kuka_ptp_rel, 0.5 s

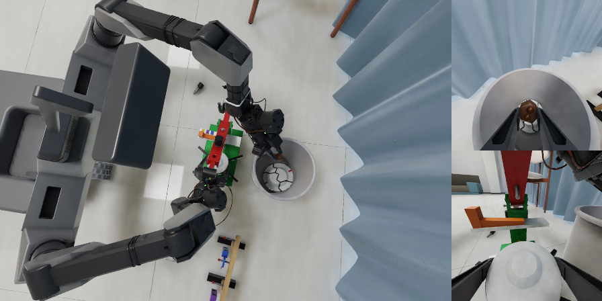R joints 28 147 -61 -67 32 -47, 319 5 202, 21 85 -49, 97 -24 1, 84. L joints -26 134 -89 -37 1 16, 525 54 279, 65 -42 -63, -52 -85 3, 22. Camera 365 -89 1080, -2 16 -99, 99 15 0

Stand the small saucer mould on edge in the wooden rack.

R: PTP_REL {A1 -1.56, A2 -9.92, A3 12.16, A4 1.89, A5 -2.99, A6 -2.80}
R: GRIP(42.7)
L: GRIP(51.2)
